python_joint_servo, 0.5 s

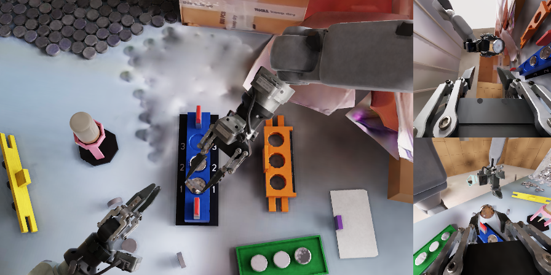R joints -138 -57 73 88 70 34 -59, 326 19 185, -52 72 -46, 79 61 6, 37. L joints 158 26 -53 -114 36 18 -71, 320 103 209, 55 -82 16, 12 -11 -99, 52. Camera 118 44 1002, 34 -7 -94, -20 -98 0
right.servo_j([-2.417, -0.992, 1.270, 1.537, 1.225, 0.594, -1.022])
right.gripper.move(0.037)
left.servo_j([2.759, 0.456, -0.931, -1.984, 0.626, 0.311, -1.236])
left.gripper.move(0.052)

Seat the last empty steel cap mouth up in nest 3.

right.servo_j([-2.675, -1.015, 1.488, 1.304, 1.505, 0.643, -1.290])
right.gripper.move(0.000)
left.servo_j([2.748, 0.466, -0.915, -1.984, 0.620, 0.315, -1.242])
left.gripper.move(0.053)
